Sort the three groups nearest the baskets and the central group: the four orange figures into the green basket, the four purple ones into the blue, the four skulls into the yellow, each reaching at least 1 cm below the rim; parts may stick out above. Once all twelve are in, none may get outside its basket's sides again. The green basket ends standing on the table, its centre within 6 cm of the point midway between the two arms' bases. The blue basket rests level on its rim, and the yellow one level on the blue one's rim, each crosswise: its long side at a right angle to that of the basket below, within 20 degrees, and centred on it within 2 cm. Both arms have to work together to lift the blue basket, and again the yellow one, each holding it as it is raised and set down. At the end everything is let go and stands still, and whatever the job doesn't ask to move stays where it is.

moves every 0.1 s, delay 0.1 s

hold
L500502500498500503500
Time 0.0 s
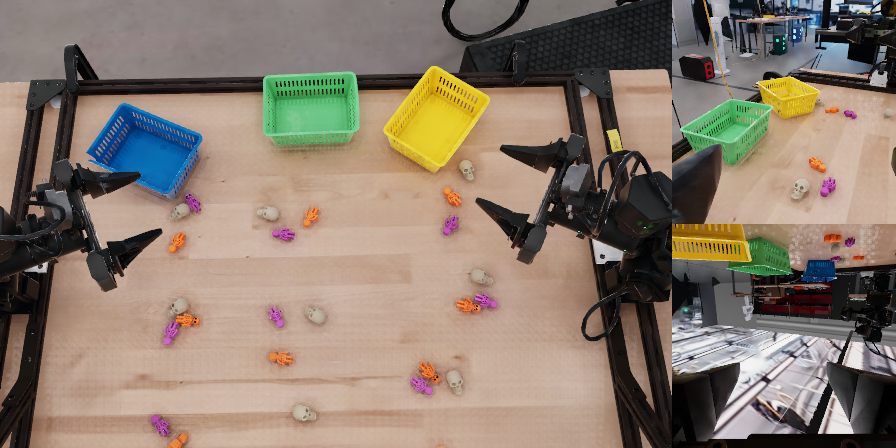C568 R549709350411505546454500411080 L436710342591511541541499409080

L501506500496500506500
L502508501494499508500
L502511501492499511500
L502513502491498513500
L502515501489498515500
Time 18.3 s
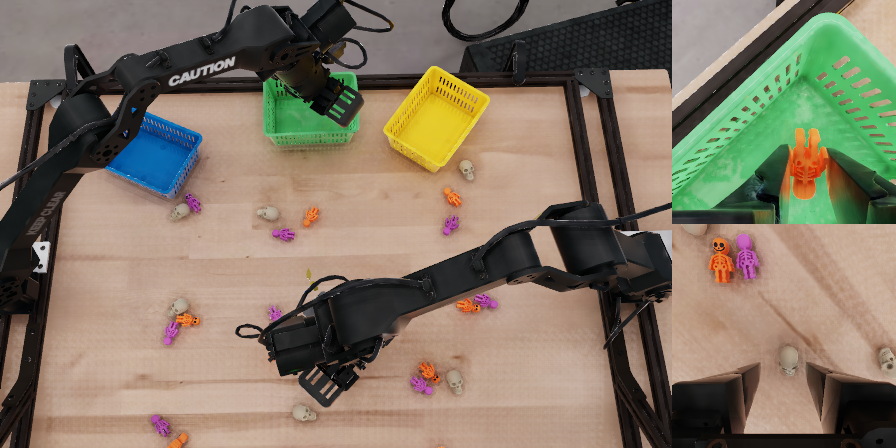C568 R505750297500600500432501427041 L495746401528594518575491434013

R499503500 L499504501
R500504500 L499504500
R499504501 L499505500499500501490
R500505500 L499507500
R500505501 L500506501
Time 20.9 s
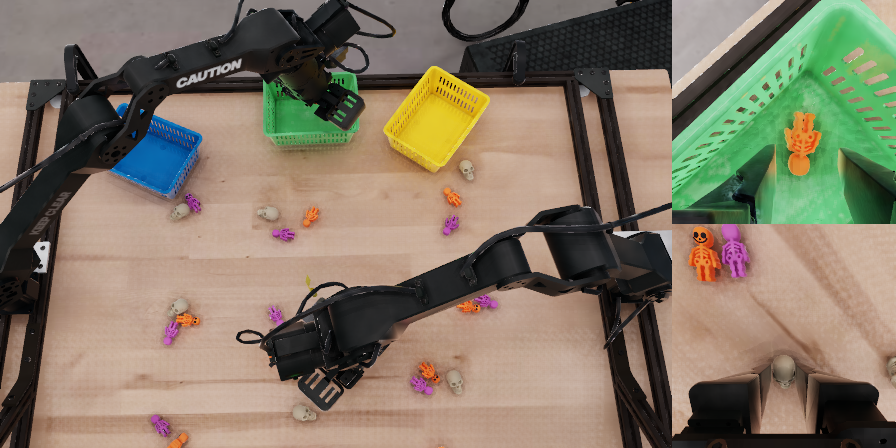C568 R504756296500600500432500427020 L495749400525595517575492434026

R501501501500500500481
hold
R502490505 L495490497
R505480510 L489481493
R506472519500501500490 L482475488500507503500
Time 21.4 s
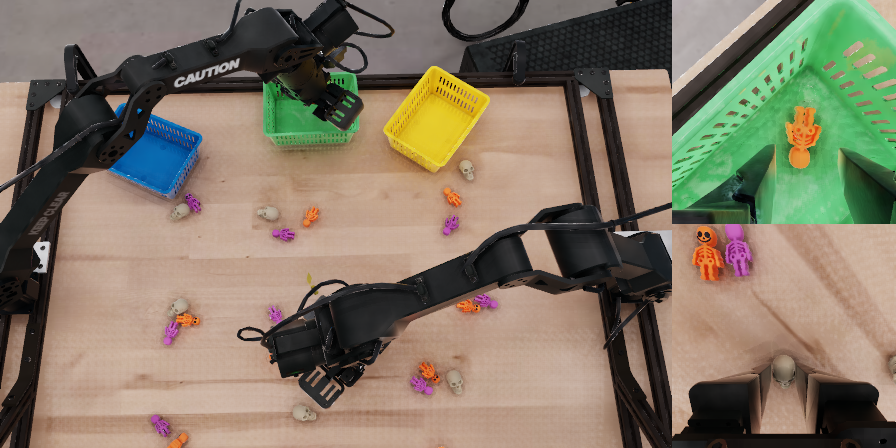C568 R505754297500600500432500427020 L494747400525595517575492434026

R508469525 L478472484500514505500
R509469530500502501490 L474472482500518506500
R509471531 L472473482500517506500
R510472532500501500490 L470475480500517507500
R511472533501501500490 L469475480501518507500
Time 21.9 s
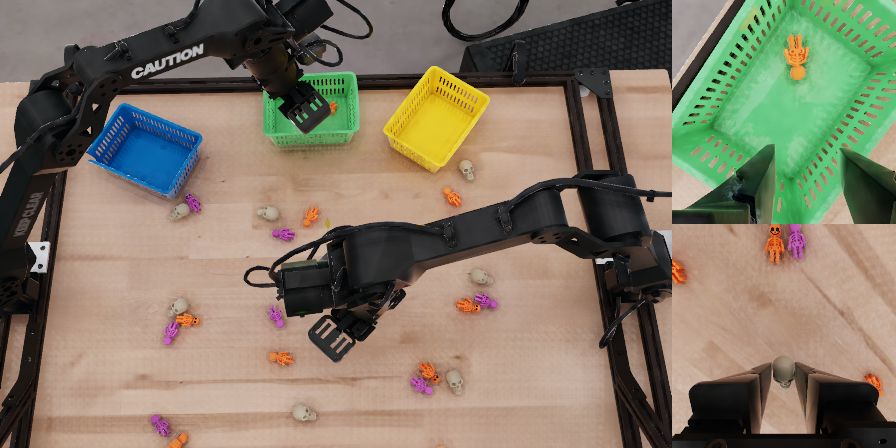C568 R509740311501600500430500429020 L482733392520597511558497419026

R511473534 L468475479500518507500
R511473534500502501490 L468474479500518506500
R507483520 L481485487500510504500
R501493507 L494495495500503502500
R498498499
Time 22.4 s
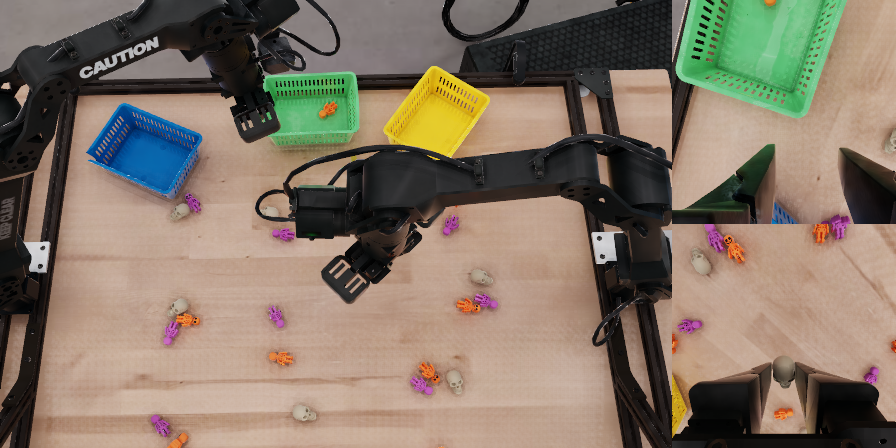C568 R514729325501600500428501430020 L469722383514599506535501407026

R499498500
R499498499
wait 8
R500501506
R499502520
R500506542
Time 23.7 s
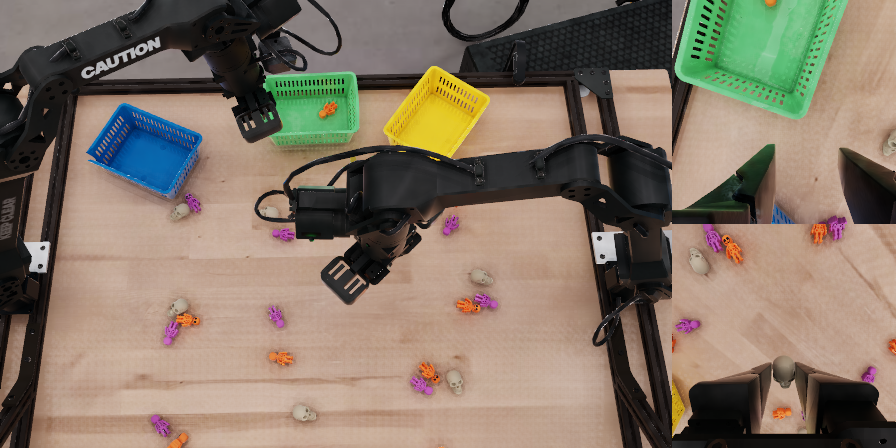C568 R514729326501600500428500430020 L470722383514599506536501407026

R504510561
R510512574501500499490
R518513581
R526514583501500500490
R533514581
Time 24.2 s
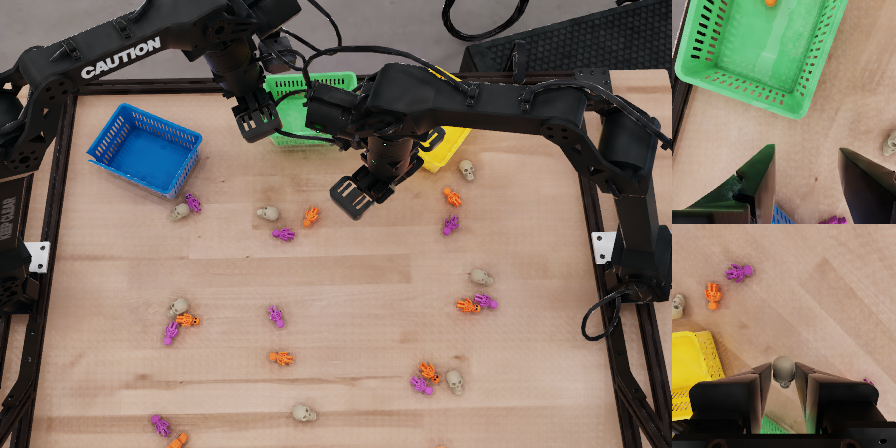C568 R518734359501600499428500431019 L470722383514599506536501407026

R537513572501500499490
R537512560
R531509545
R520506526
R508503509
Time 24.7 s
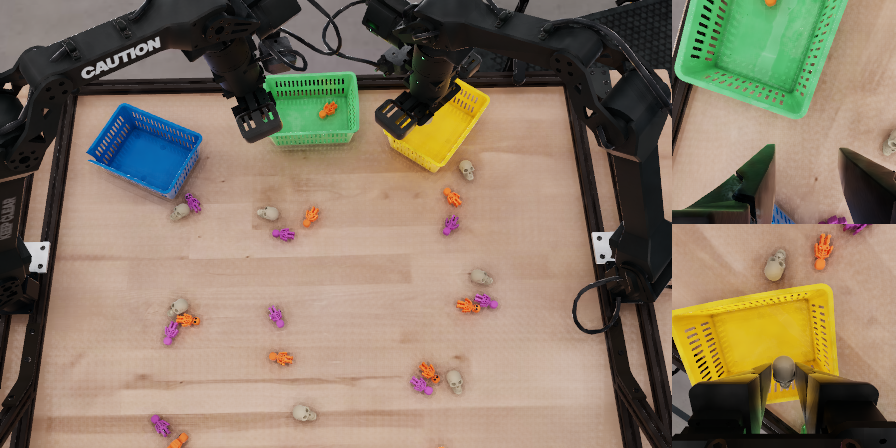C568 R534739389501600499428500430019 L470722383514599506536501407026

R502501501
R500501500
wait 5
L505508490500504501500
L517529463499515504500
L525553431498527508500
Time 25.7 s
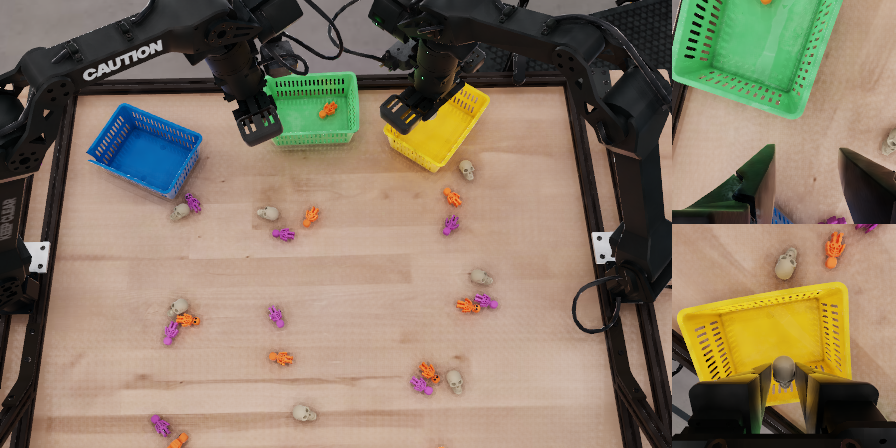C568 R535739390501600499428500430019 L471724380512599506532501405026

L522565412498533510500
L510559416499531510500
L501540442500522507500
L498517476500509503500
L500503496
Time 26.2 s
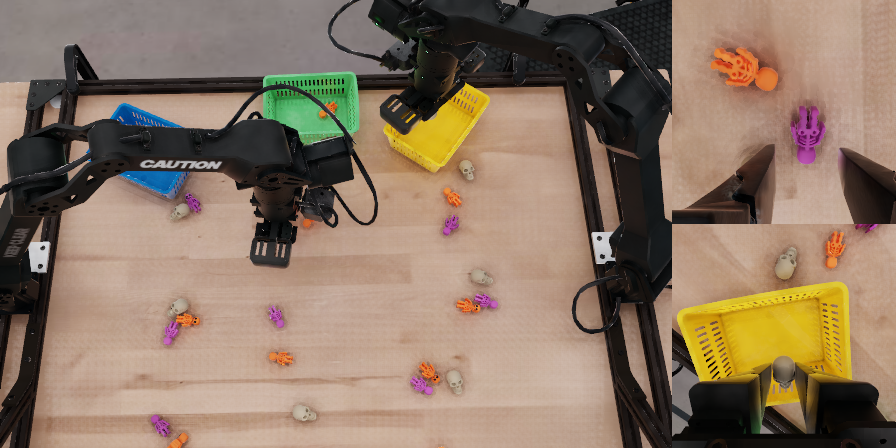C568 R535739390501600499428500430019 L477749346500600500487500401026

hold
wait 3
R500503499
R499503500
R500505500
R500505501
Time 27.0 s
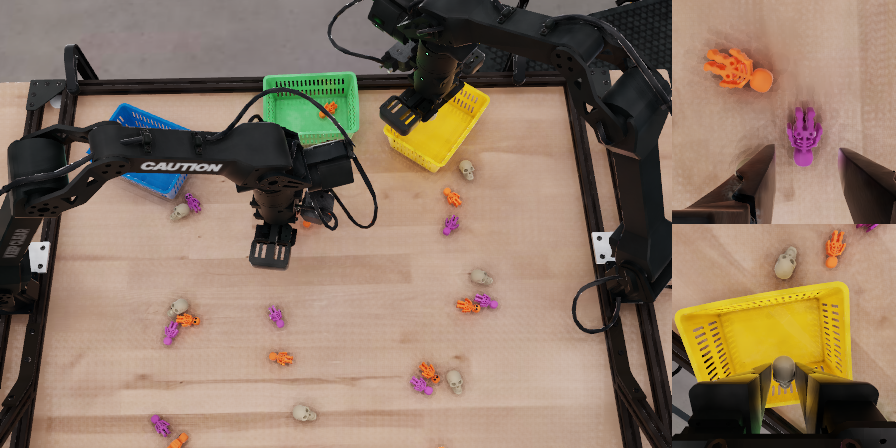C568 R535740390501600499428500430019 L477749346500600500487500401026

R500505500
R500503500
R500503499
R500504500
R500505500
